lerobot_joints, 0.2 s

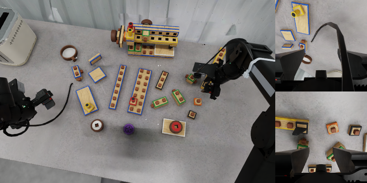R joints -4 131 103 -59 -13 -77, 444 -254 98, 2 24 -97, -95 30 5, 50. L joints 21 74 46 -37 10 -18, 281 332 179, 40 -1 -91, -55 80 -25, 70. Camera 134 1 757, 37 3 -93, 8 -100 0
{"right_j1.pos": -4.4, "right_j2.pos": 131.5, "right_j3.pos": 102.8, "right_j4.pos": -59.2, "right_j5.pos": -13.1, "right_j6.pos": -77.1, "right_grip.pos": 54, "left_j1.pos": 21.5, "left_j2.pos": 74.1, "left_j3.pos": 46.2, "left_j4.pos": -37.2, "left_j5.pos": 10.2, "left_j6.pos": -17.6, "left_grip.pos": 75}

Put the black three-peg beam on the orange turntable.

{"right_j1.pos": 1.6, "right_j2.pos": 137.9, "right_j3.pos": 115.7, "right_j4.pos": -66.6, "right_j5.pos": -9.1, "right_j6.pos": -45.4, "right_grip.pos": 55, "left_j1.pos": 21.5, "left_j2.pos": 74.1, "left_j3.pos": 46.2, "left_j4.pos": -37.2, "left_j5.pos": 10.2, "left_j6.pos": -17.6, "left_grip.pos": 76}
